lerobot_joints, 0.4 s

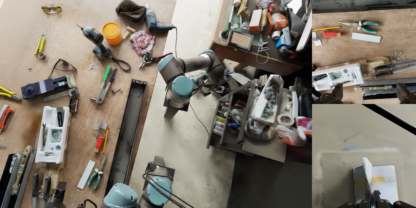R joints -48 35 54 -172 -85 26, -216 -667 123, 14 1 -99, 27 -96 3, 9. L joints 73 -125 113 -103 -81 -16, 377 328 1266, 45 3 -89, -2 100 2, 88. Camera 76 28 1942, 5 -19 -98, -97 -24 0
{"right_j1.pos": -48.3, "right_j2.pos": 34.5, "right_j3.pos": 53.6, "right_j4.pos": -171.8, "right_j5.pos": -85.1, "right_j6.pos": 26.2, "right_grip.pos": 10, "left_j1.pos": 73.0, "left_j2.pos": -125.2, "left_j3.pos": 112.6, "left_j4.pos": -102.5, "left_j5.pos": -80.9, "left_j6.pos": -16.0, "left_grip.pos": 100}

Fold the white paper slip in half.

{"right_j1.pos": -40.3, "right_j2.pos": 51.6, "right_j3.pos": 21.4, "right_j4.pos": -164.4, "right_j5.pos": -86.8, "right_j6.pos": 35.1, "right_grip.pos": 0, "left_j1.pos": 73.0, "left_j2.pos": -125.2, "left_j3.pos": 112.6, "left_j4.pos": -102.5, "left_j5.pos": -80.9, "left_j6.pos": -16.0, "left_grip.pos": 100}
